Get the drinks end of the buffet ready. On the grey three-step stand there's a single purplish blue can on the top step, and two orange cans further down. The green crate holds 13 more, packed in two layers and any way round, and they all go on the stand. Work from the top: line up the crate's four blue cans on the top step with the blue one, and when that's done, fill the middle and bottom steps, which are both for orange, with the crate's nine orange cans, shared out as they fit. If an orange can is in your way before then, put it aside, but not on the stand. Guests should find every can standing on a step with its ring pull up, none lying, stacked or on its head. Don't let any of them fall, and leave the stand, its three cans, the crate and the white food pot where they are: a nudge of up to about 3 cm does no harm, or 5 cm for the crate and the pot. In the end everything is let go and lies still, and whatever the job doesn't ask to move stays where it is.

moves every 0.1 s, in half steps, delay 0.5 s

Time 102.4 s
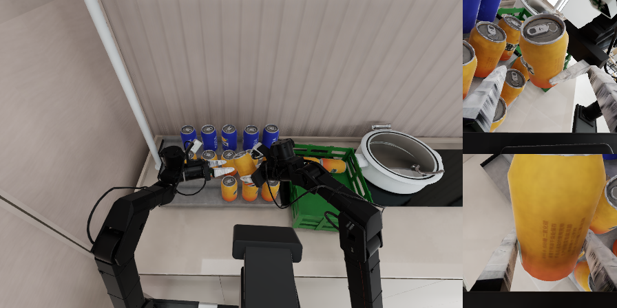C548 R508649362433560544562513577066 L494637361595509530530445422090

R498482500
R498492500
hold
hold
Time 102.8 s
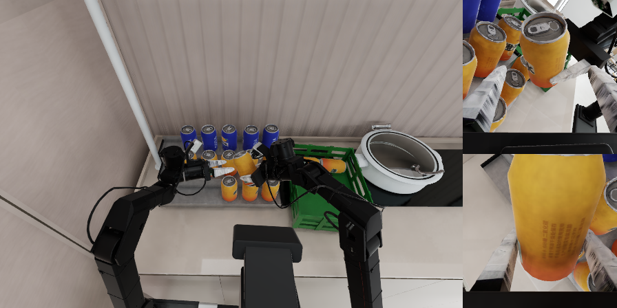C548 R508648362433559544562512578066 L494637361595509530530445422090

L512498503498502502500
L524498507
L545492512496504502500
L561492515494506502500
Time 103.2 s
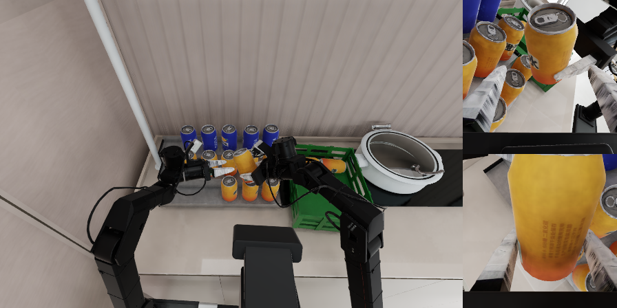C548 R508646362432557546561511578066 L494637361595509530530445422090

L565496515496506502500
L565506515
L549514512
L536514506
L518510503498500500460
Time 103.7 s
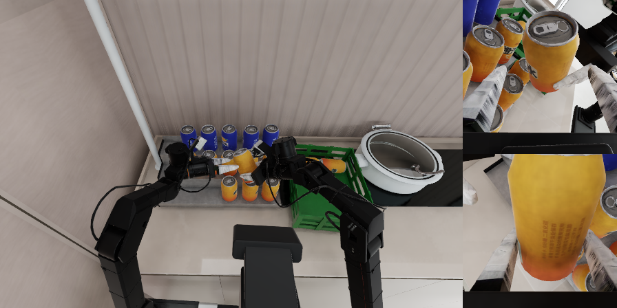C548 R508646362432557545561511578066 L499635363595511529530443423090

L508506502500500500460
L502502500500500500460
L500502500500500500460
L500502500500500500460
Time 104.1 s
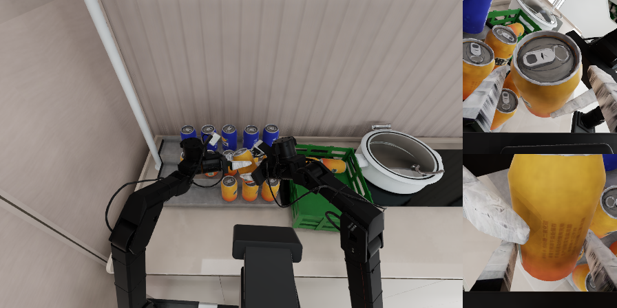C548 R508646362432557545561511578066 L508635366596511527529443423090

L500502500500500500460
hold
hold
R500508500500500500520 L498488498
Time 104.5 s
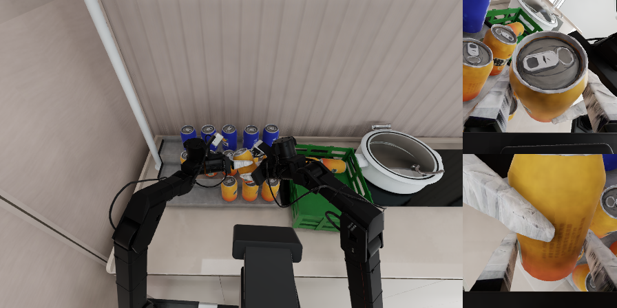C548 R508646362432557545561511578066 L510636366596511527529443423066

R498518502498500500520 L498476494504500500490
R512512493498502498518 L496466492506500498490
R527516481492502494500 L496450492512502493490
R551504479488508497500 L478456495512498497490
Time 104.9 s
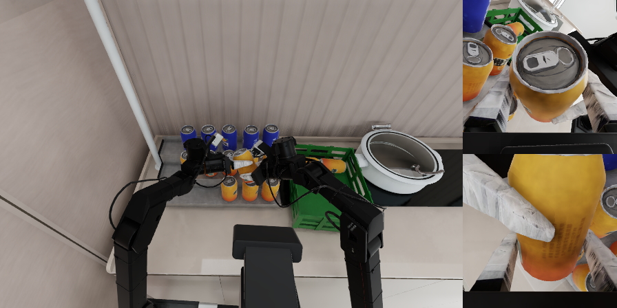C548 R508646362432557545561511578066 L510636366596511527529443423066

R567492485486514501500 L458470502510492502490
R591514518468536510489 L414490510510482508490
R602540545453554518489 L375500518513472511490
R611566567445566521494 L348506513511466515490
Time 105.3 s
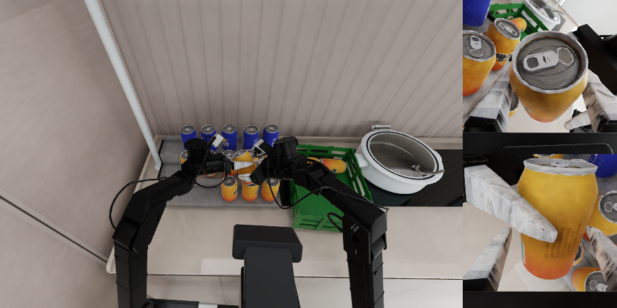C548 R508644361430555546560510579085 L510637366595514528530441425066

R610578571443572525500 L340502506513464517490
R610582571447574527500 L338500496517464521490
R610586571449574529500 L337498492519462523490
R609592567451576528500 L338496494521462525490
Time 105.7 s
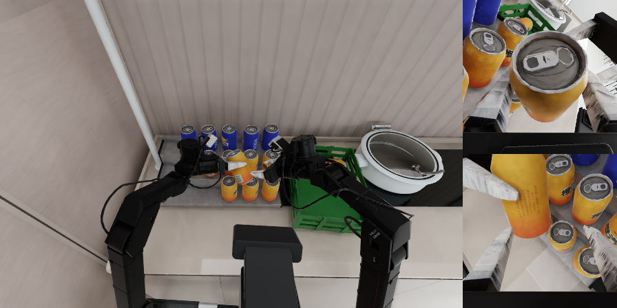C548 R521639361433554551570525567078 L501639367593518533537445425066

R609596565451578528500 L338494496525462529490
R609600559455578530500 L347490521530464535490
R609602559459578530500 L358490545532468538490
R609606555463578530500 L393502571530478531490
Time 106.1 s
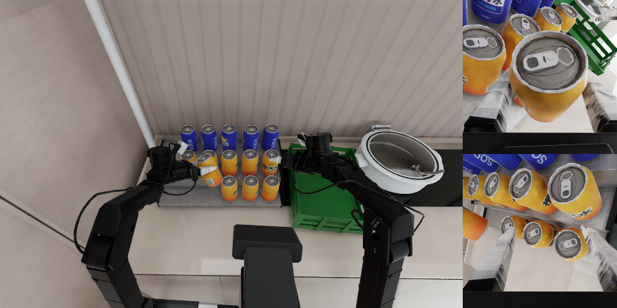C548 R538647373445559559581554522075 L477646369582528550557454432066

R605610551465578530500 L420520588523486523490
R596608545471572525500 L456534574513494513490
R588606540475564523500 L479540555504496506490
R561584527483542515500 L493520528
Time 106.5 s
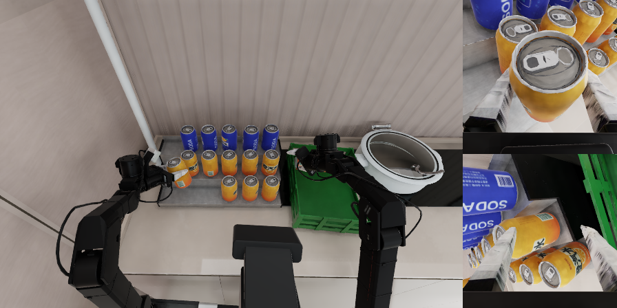C548 R560662388465566566555572458075 L445650370558536573581481445066

R541566518488526507500 L499496514506502502490
R520542505490514502500 L500480506508502502490
R512524497494506498500 L500474504510502502490
R510520494494502498500 L500472504510502502490
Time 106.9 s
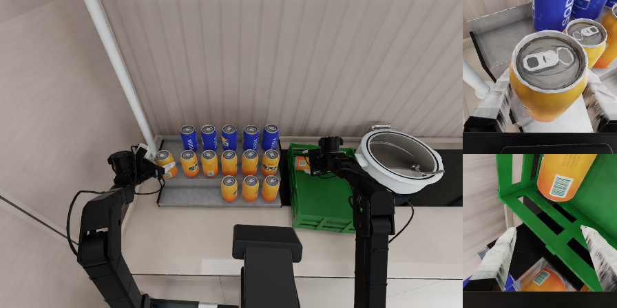C548 R578678398483572567508569428075 L432656383547535581587498451066

R508522492492502498500 L500474504508502502490
R508524492492502498500 L500480502506500500490
R508524490492502498500 L500486500
R506520492494502498500 L500492500
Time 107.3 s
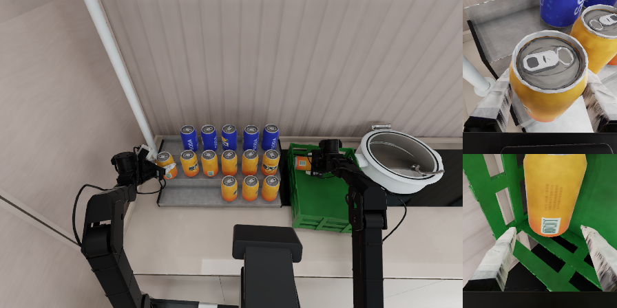C548 R585686403489574566493566425075 L431660385546536581587497452066

R506514494
R504508498
R502504498
hold
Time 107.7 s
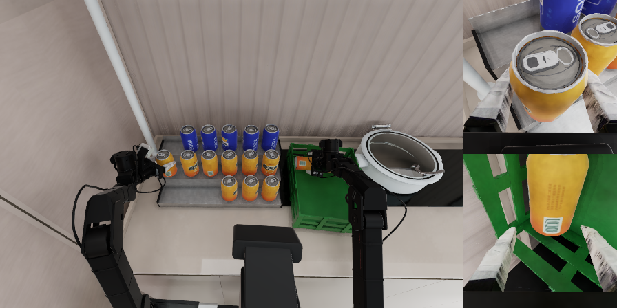C548 R585685403489574566493566425075 L431657386546534582587500451066

hold
hold
hold
R501510514 L501518512500502500490
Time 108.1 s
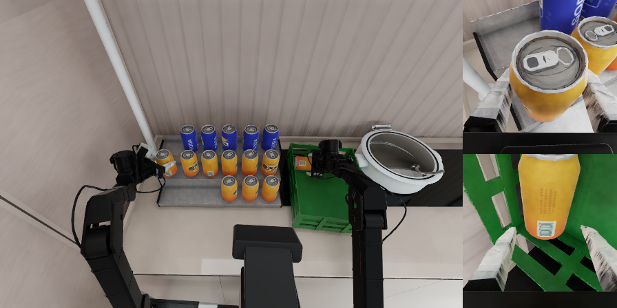C548 R585687402490576565493564424075 L431657386546533582587500451066

R501522528 L501536524
R502540542 L499548530
R504550548 L499552526
R504542540 L501536516
R503528528 L500520508
R501510514502498500460 L500514504498502500516
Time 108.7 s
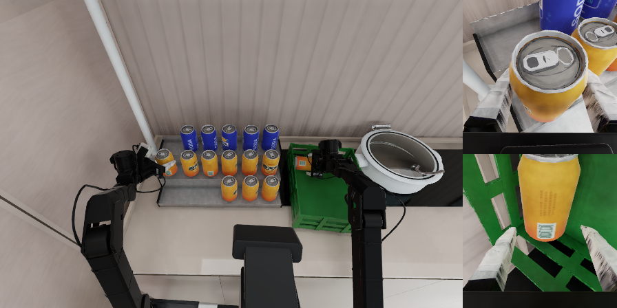C548 R585688402491576565493564424075 L431657386547533582587500451066

R500500500500500500500 L500500500500500500516
R500500500500500500510 L500500500500500500514
R500502496498500500510 L500514496
R500502498498500500509 L498520498494500500500
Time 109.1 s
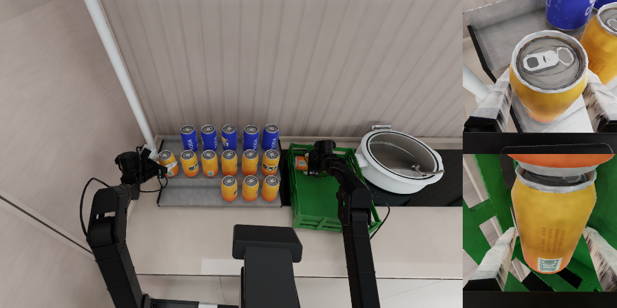C548 R586697410491577564492563423075 L431663390547533582587500450066

L498522498492498498500
L498524498492498498500
L500524496492500500500
L500520498
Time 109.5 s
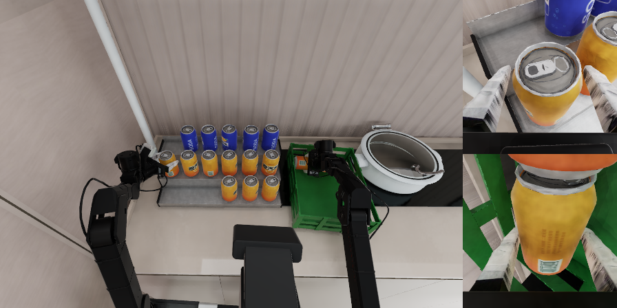C548 R586697411491576564493564423070 L431661391548531582586502449080

L498514498
L498508500
L500504500
hold
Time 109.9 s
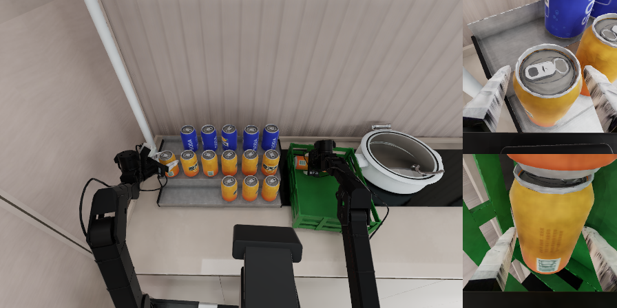C548 R586697410491577564493563423075 L431660391548530582586502449080

hold
hold
hold
R498500502502498500494 L500484500
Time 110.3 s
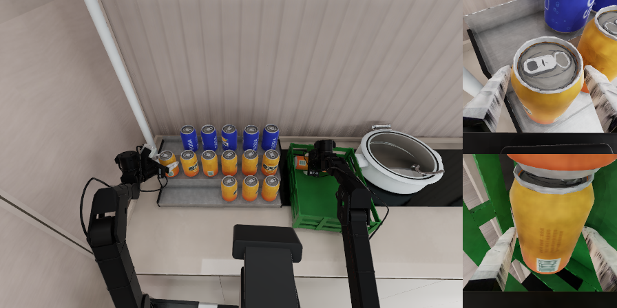C548 R586697410491577564493563423075 L431663391548532582586500449080

R498502504502498498494 L500466502
R500502506 L498430500
R498502506 L498400498
R498502504500498500460 L487394475508500502500
R498500502500498500460 L474402451510500502500
R498500502500498500460 L467434450506498500500
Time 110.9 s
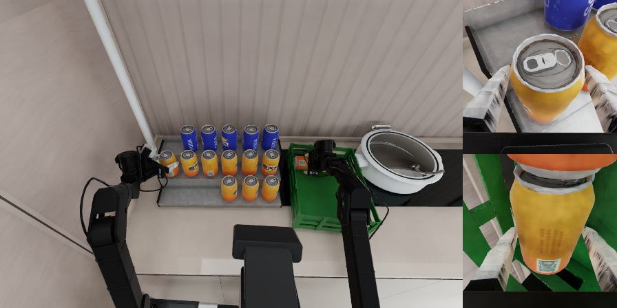C548 R586697411491576564493563423071 L431663391548534581586499449080

R500500502500500500460 L468454458
R500476500506500500460 L481474475
R500450500510500500490 L489488489
R500422494516500499490 L496494496
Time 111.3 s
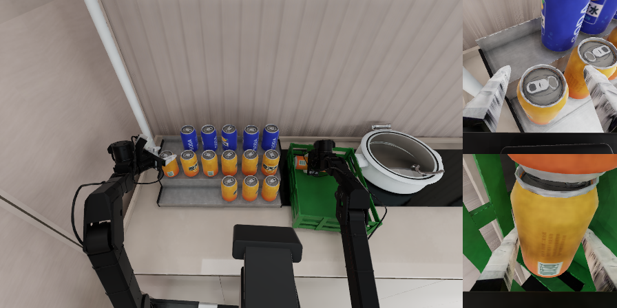C548 R586697411491576564493564423066 L432651390549534580586499448080

R498390496526500501490
R498374496532500500490
R498380494534500502490
R497384486534500500490
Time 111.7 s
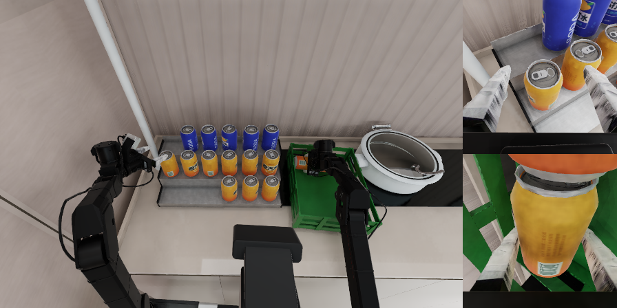C548 R586697411491577564493563423066 L426642382548532581586500449080

R495382480534500500490
R480366465540496494490
R464356454543494488490
R441370431541490480490
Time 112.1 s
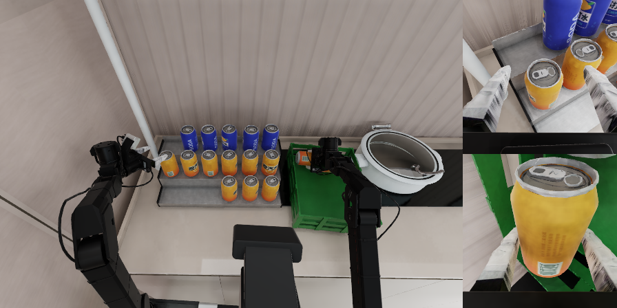C548 R586684409491569572493572431066 L426642382548532581586500449080

R430386419537488472490
R419412406532486466490
R413426400530486460490
R407444396528486457490
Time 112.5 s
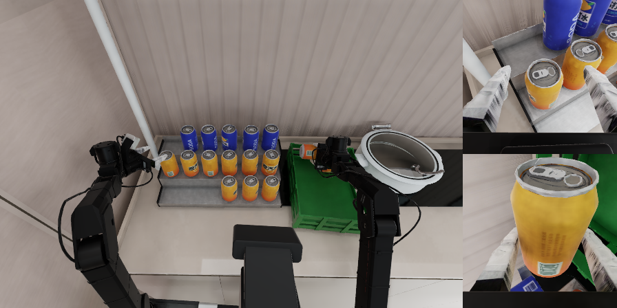C548 R585666404493555583496583445066 L426642382548532581586500449080

R403454399526484453490
R397468403524484449490
R393476409522484449490
R384484418520482449490
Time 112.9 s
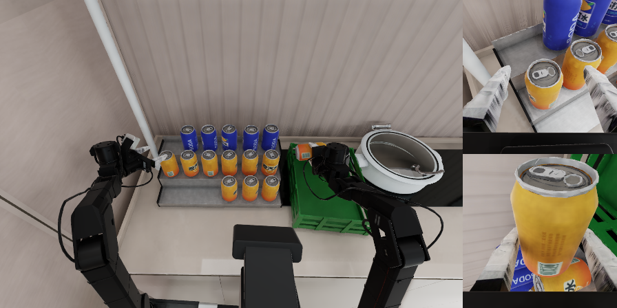C548 R573651388497539592521590463066 L426642382548532581586500449080

R378490424518482449490
R367496434516484453490
R359506441512484455490
R355512451512486459490
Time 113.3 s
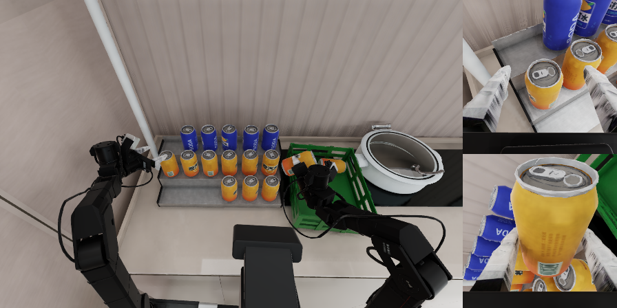C548 R557647372500529596554580476066 L426642382548532581586500449080

R358512457510486465490
R358520465509488472490
R358526471509490476490
R363534487509490482490
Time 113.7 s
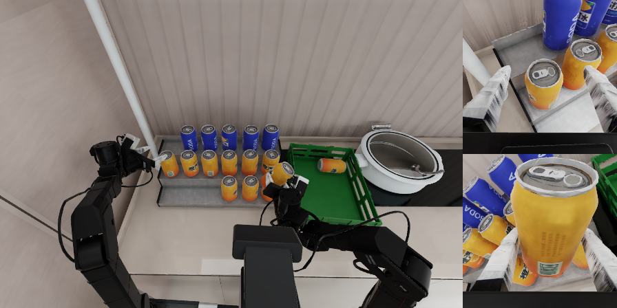C548 R535648357500520598585552489066 L426642382548532581586500449080

R370542496507490484490
R387550520507494488490
R398554537506496492490
R423554560504498496490
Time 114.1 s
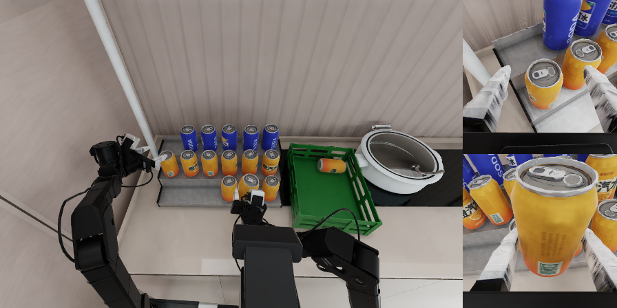C548 R505656348496516599598519501066 L426642382548532581586500449080

R446548575504498500490
R477524569
R493504554504502506490
R497482528504502506490
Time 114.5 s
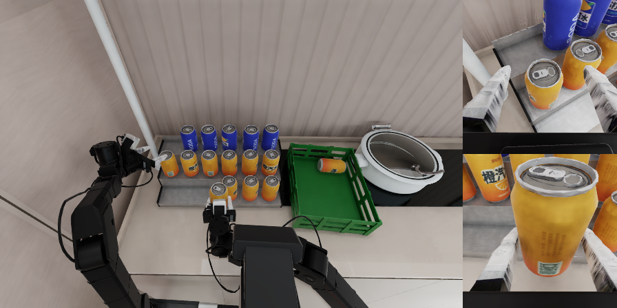C548 R481669348493514599600502507066 L426642382548532581586500449080

R494470508504500508490
R496468500504500510490
R496470500504500508490
R496470500504500508490
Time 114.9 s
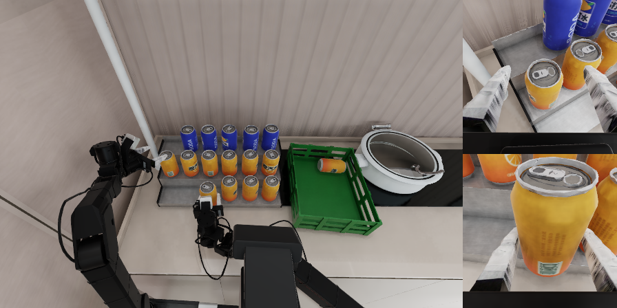C548 R472682359492515599600497509066 L426642382548532581586500449080

R496470500504500508490
R498474500502500508490
R498480500
R498488500
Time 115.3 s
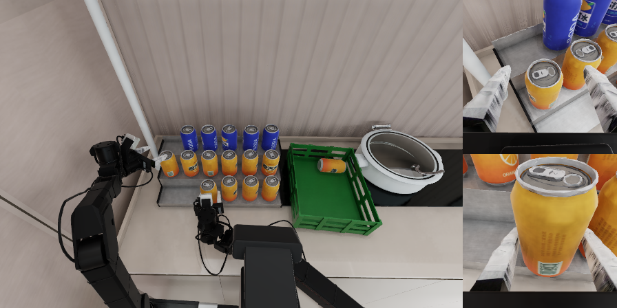C548 R473683362493515599600496508066 L426642382548532581586500449080

hold
R500504498
hold
hold
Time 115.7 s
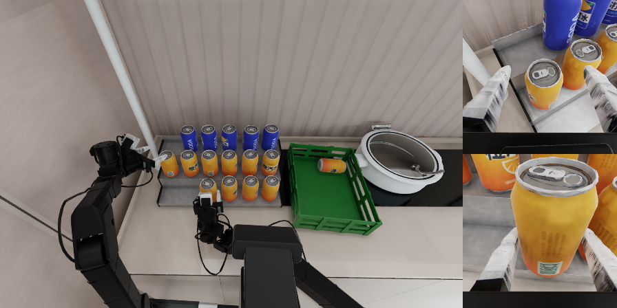C548 R472681363492513599600498508066 L426642382548532581586500449080

hold
hold
R501516514502498498490
R499530528504496496490
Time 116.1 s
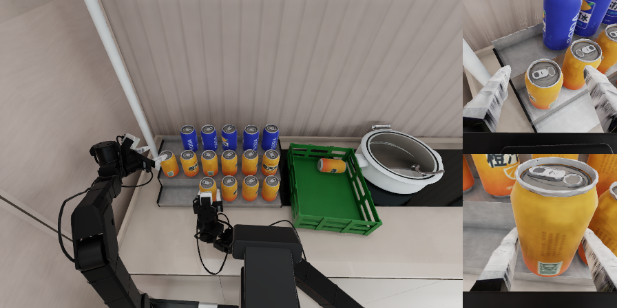C548 R472679362492513599600499508066 L426642382548532581586500449080

R502540534
R508540538
R505518524
R503502512
R500506504500500498514
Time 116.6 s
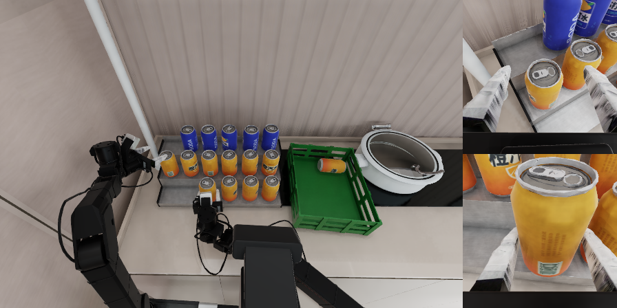C548 R471680363490512599600500510066 L426642382548532581586500449080

R500514502500500498509
R501514488500500498507
R503524472
R505524440496498490500
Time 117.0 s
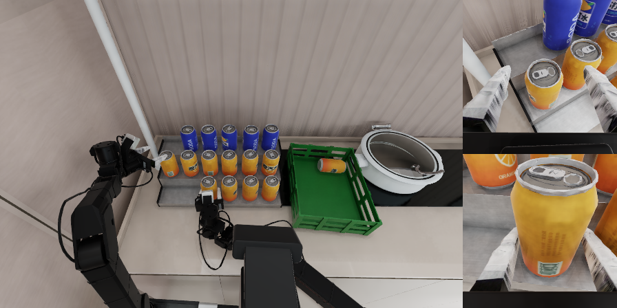C548 R472686368491512599600498510066 L426642382548532581586500449080

R508516420496498490500
R524484427497492480500
R541460444497484470500
R573440472496482462500
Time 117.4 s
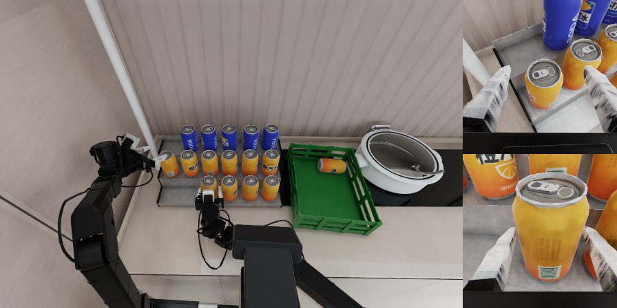C548 R472683368490509599600502509074 L426642382548532581586500449080

R592434488496480454500
R612450503493478446500
R625466510491478440500
R641486515489480436500
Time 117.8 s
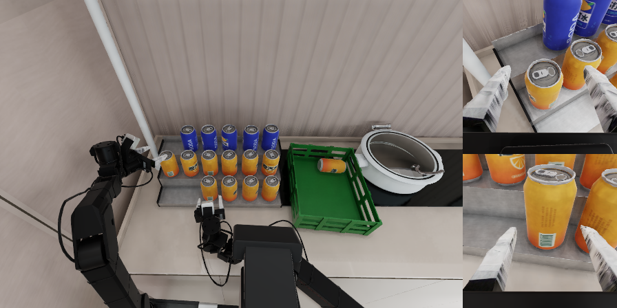C548 R473681355488510599599497512074 L426642382548532581586500449080

R645498517489482436500
R651516521487484435500
R653526525483484435500
R654536531481486437500
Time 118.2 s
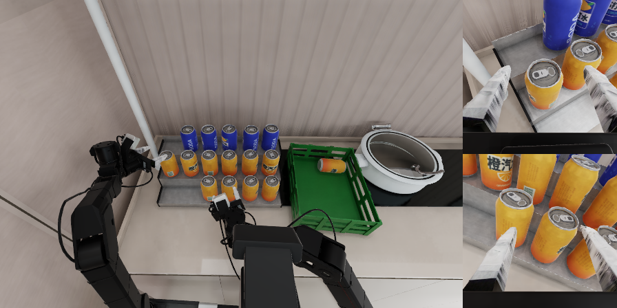C548 R491663352475516595590468529074 L426642382548532581586500449080

R654536537479490443500
R648540545477494447500
R647538553476496451500
R639536561476498459500
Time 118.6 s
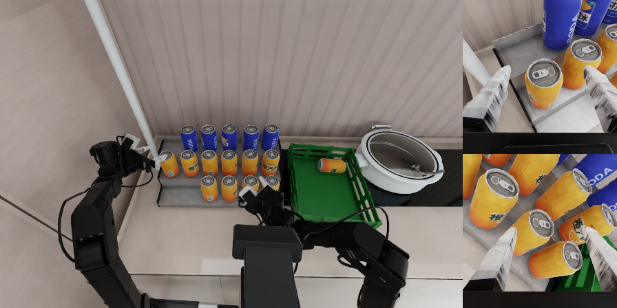C548 R517658355471532590564437544074 L426642382548532581586500449080

R637536565476500465500
R637542567477502471500
R640546569477506473500
R640552571477508477500
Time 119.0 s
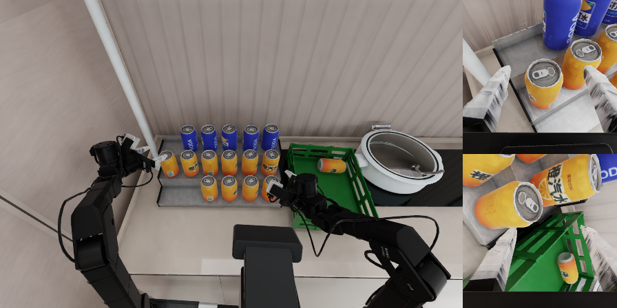C548 R545662362478551583533424556074 L426642382548532581586500449080

R636558571479508481500
R635568567479508485500
R633574564481508487500
R617584560484508491500
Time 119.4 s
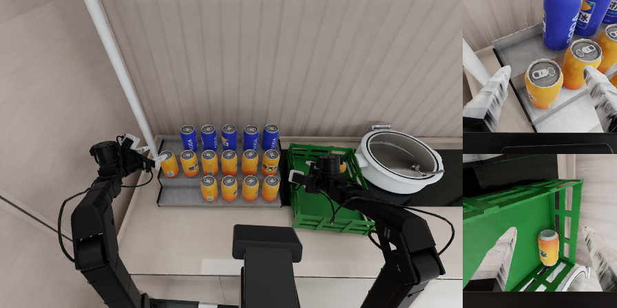C548 R570664374489564576514425565074 L426642382548532581586500449080

R601590557484508493500
R562582543486504497500
R534568530490502498500
R514548509492500500500
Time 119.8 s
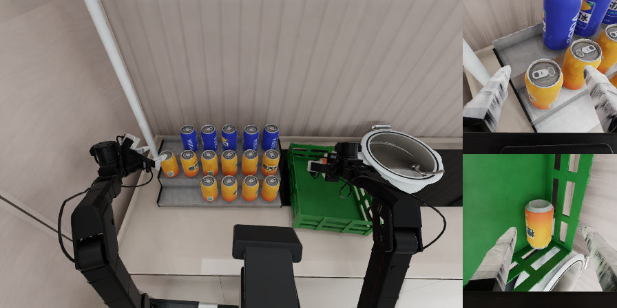C548 R595671388500571570507430571074 L426642382548532581586500449080

R506528500494500500500
R504524494494500500500
R504524494492500500500
R506524494492500500500
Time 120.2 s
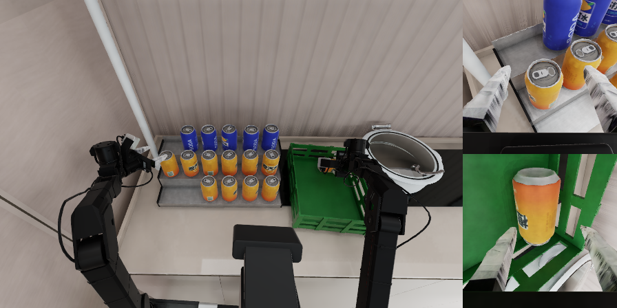C548 R611682399506575566507433574074 L426642382548532581586500449080

R504526492492500500500
R504522494494500500500
R502516496
R502510498
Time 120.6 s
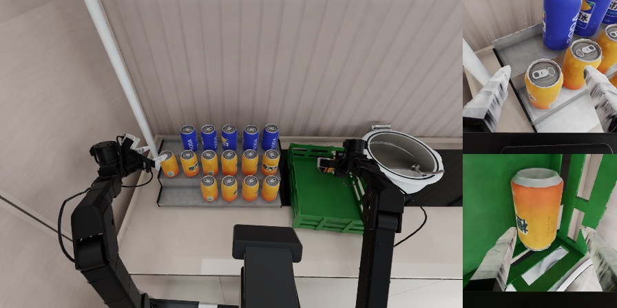C548 R612684401506575566507433574074 L426642382548532581586500449080

R502504498
hold
hold
hold
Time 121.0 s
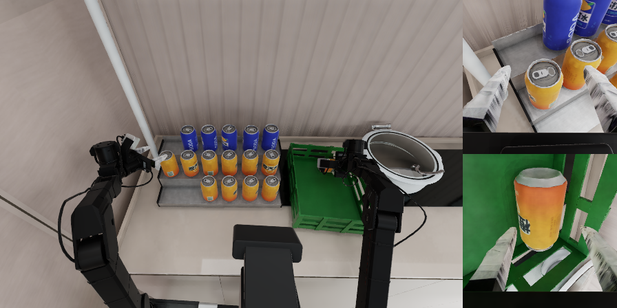C548 R612685400506576565507435575074 L426642382548532581586500449080

hold
R502510508498502498500 L518502495504506508500
R505520514496504496500 L536502490509512514500
R507532522494506494500 L575502476521526527500
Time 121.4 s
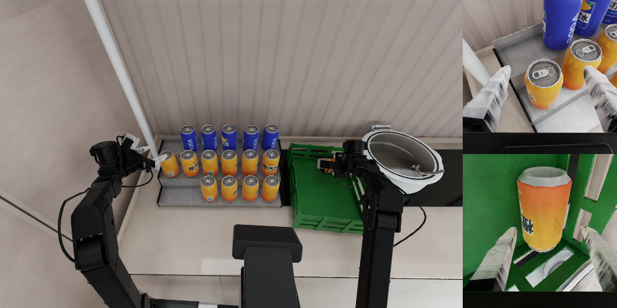C548 R612686400506576565507435576074 L426642382548532581586500449080

R509538526492506492500 L609502467534540538500
R504538532496502494500 L630504454542548542510
R500536534 L636504447546550544510
R499528526 L637506441548550544505
R499520520 L637506437552550544500
R498508510502502500460 L635508435556550541500
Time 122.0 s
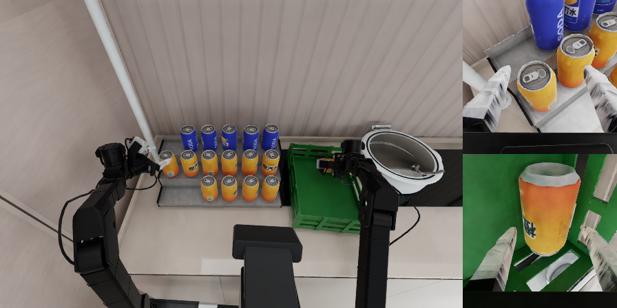C548 R614691402510578561507438578074 L434643379553531579578519440080

R498498506502502500460 L633510435556550539500
R498500502500500498460 L631512434560548537500
R498498502500500498460 L629514434562548535500
R496464494504500498460 L629518430562546533500
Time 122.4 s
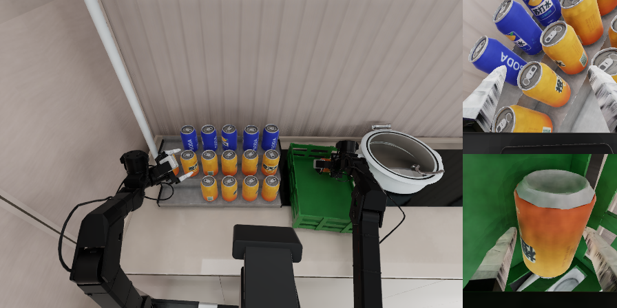C548 R615698407511579560507439579074 L457645370567527569543561434089

R493430486506500500490 L629520430562544531500
R472394469509508512490 L623524432557542527500
R454358466515516525490 L615524436551538524500
R420356456516526545490 L586522456535526514500
